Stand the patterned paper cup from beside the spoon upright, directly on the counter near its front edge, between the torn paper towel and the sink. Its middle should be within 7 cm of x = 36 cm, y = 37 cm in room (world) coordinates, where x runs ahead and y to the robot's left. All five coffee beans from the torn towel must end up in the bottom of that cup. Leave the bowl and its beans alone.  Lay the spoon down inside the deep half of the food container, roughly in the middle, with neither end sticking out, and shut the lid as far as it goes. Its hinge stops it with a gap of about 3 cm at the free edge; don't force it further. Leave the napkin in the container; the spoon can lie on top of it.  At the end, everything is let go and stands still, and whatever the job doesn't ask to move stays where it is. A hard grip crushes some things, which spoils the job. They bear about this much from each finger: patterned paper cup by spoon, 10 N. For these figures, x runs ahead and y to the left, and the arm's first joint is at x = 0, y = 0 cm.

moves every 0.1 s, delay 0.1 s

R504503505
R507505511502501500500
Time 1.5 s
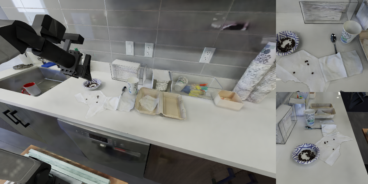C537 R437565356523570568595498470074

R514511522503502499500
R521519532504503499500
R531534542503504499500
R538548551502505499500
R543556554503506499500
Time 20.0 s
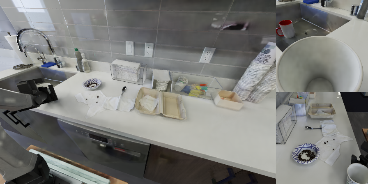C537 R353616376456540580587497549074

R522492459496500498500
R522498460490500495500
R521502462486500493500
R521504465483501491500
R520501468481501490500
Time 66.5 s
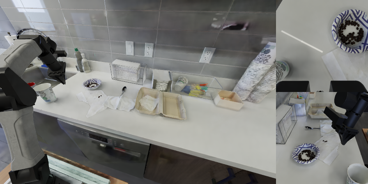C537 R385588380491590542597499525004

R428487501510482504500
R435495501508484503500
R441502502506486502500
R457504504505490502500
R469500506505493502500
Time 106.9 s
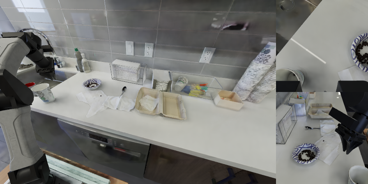C537 R374584386484585551595498532015

R565523520495516499500
R566531517493516499500
R567539516491516499500
R567544512490516499500
R566547509489516500500
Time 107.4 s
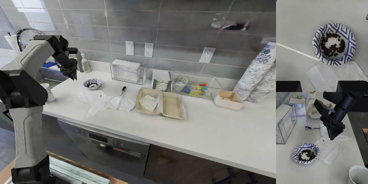C537 R402589392497587549600498510015

R566548505489516500500
R565548502489515501500
R558547499490514501500
R550546497490512501500
R532541498491508501500
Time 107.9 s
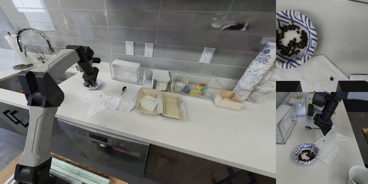C537 R428603392506592538599499488015

R519536500493505501500
R507526501495502501500
R503517502
R503514502
R503513502
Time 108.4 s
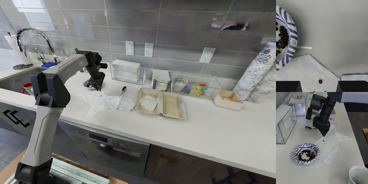C537 R434610392507595532599499483015

R504513502
R503513502
R503511502
R502508502
R502504502
R501502501
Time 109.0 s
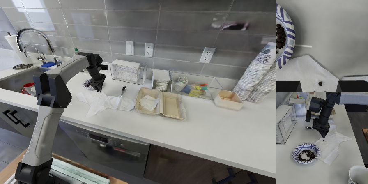C537 R434613392506595530599499483015

hold
hold
R501497500
R501497500
R501497500
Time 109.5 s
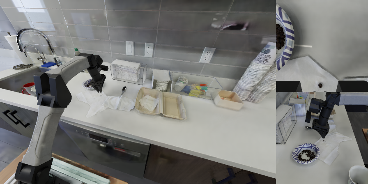C537 R434614392506595530599499483015

R501497500
R501497500
R501497500
R500497500
R500497500
R500497500
R500505500499500500500
R500511500498500501500
R500513499
R500517499497500501500
R500520499496500501500
R500518500496500501500
R499517500496500501500
R499518500496500501500
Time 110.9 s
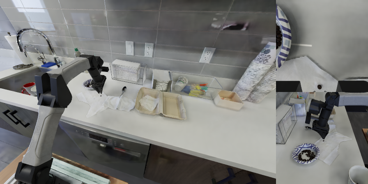C537 R435616392506596528599499483015

R499517500496500501500
R499513500
R499512500
R499511500
R499511500
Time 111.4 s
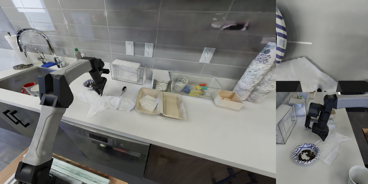C537 R435620392506597525599499483015

R499512500
R499511500
R499511499
R499510499
R499510499
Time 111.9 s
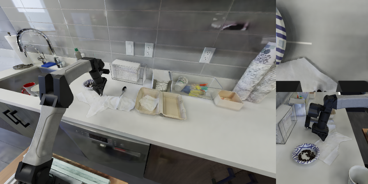C537 R435620392506597526599499483015

R499509499
R499508499
R499506499
R499506499
R499505499
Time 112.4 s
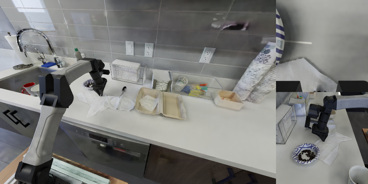C537 R435621392505597525599499483015

R500503500
hold
hold
hold
R499501500499500500495
R500501500499500500495
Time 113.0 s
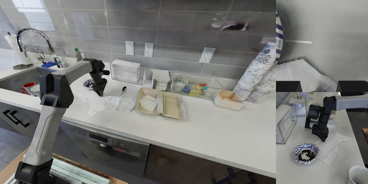C537 R434622391505597524599499483015

R500501500499500500493
R500501500499500500495
R500500500499500500495
R500500500499500500495
R500500500499500500495
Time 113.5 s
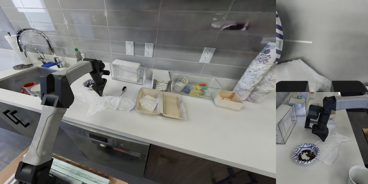C537 R434622392505597524599499483005

R500500500500500500495
R500500500500500500505
R500500500
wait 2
R500495500501500499500
R500490500503500499500
R501476500506500499500
R501461500509500498500
R491445501513497497500
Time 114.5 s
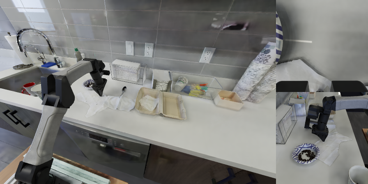C537 R434622392505597523599499483005

R482429502517495497500
R465419503520492497500
R449416504521488497500
R439422501519485498500
R438429497518485498500
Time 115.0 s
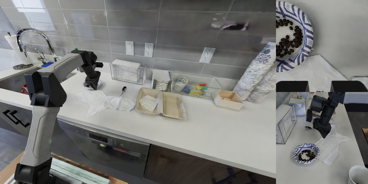C537 R424607393504593536600499491005

R442433493517486499500
R445431489517487500500
R444432486517486501500
R441435483516485501500
R438443481514484502500
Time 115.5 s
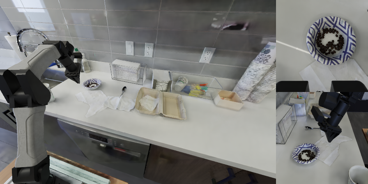C537 R399594392496589546599499511005

R436449478513484502500
R436460476510484502500
R437467475508484502500
R439475474506484502500
R441480474505484501500
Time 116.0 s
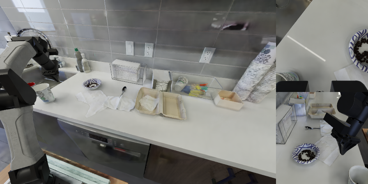C537 R371589386484586548594499534005

R448483476504486501500
R455486478503488501500
R469487484503492501500
R481491487502494500500
R493490491501497500500
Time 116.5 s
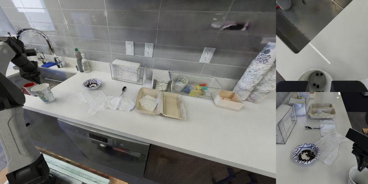C537 R351589378475586545586499550005

R499489494
R501488496
R501488495
R502487494
R502487493
